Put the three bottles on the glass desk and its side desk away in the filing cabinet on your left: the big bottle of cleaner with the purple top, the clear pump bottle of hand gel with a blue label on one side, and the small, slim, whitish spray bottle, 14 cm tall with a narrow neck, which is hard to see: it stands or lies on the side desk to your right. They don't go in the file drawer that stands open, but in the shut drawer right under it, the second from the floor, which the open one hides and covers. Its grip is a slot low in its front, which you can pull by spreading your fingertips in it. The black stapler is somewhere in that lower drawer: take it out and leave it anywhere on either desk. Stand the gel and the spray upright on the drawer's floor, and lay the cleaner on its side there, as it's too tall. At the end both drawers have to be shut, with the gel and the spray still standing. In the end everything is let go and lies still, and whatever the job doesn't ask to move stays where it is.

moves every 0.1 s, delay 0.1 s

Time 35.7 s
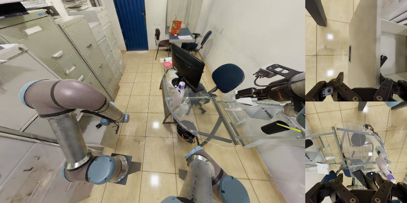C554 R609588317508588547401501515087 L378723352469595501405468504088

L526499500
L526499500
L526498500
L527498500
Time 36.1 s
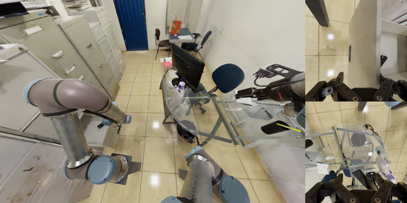C554 R609588317508588547401501515087 L384723351468595501405468504088

L527498500
L526499500
L524500500
L524501500
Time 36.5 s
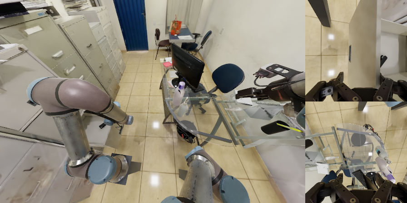C554 R609588317508588547401501515087 L390723351469595501405469504087

L524501500
L525500500
L526500500
L524499499
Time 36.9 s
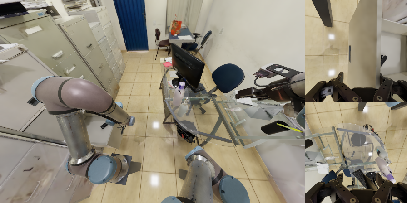C554 R609588317508588547401501515087 L395723351468595501405468504088

L522499500
L520498500
L517498500
L515498500
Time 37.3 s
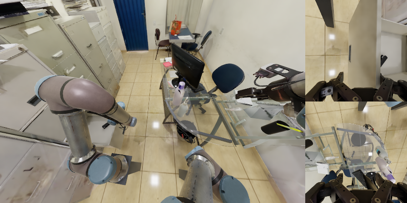C554 R609588317508588547401501515087 L400723351469595501405468504088

L510494501
L505490501
L499476501500500499500
L495462501
